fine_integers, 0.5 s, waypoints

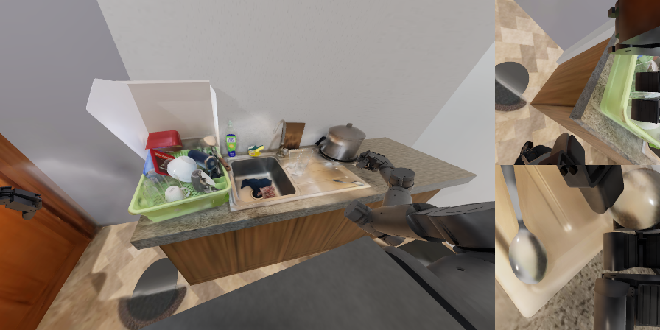R 499 -879 89, 45 21 -87, -39 92 2, 0, tips -61 -86 117, -60 -96 120, -31 -92 92, -6 -90 64. L 437 532 253, 3 -27 -96, 83 -53 18, 68, tips -58 74 135, -70 147 128, -49 176 130, -11 105 32. Base. Head -18 36. Camera 51 -15 600, 77 -25 -58, -31 -95 0
49879,-87903,8914,-5176,25825,1621,0,-6100,-8573,11676,-6031,-9557,11990,-3140,-9190,9219,-571,-8998,6357,43671,53193,25289,25419,13608,-1436,6767,-5833,7357,13537,-6985,14705,12809,-4908,17570,12998,-1104,10467,3209,0,0,0,-3137,6262

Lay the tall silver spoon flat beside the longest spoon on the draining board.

50149,-87684,6979,-5391,25901,1781,0,-6092,-8533,11730,-6020,-9525,11954,-3140,-9180,9199,-567,-9007,6391,43676,53182,25290,25421,13596,-1444,6806,-5823,7426,13490,-6951,14634,12792,-4902,17559,12998,-1097,10466,3233,0,0,1,-3135,6260
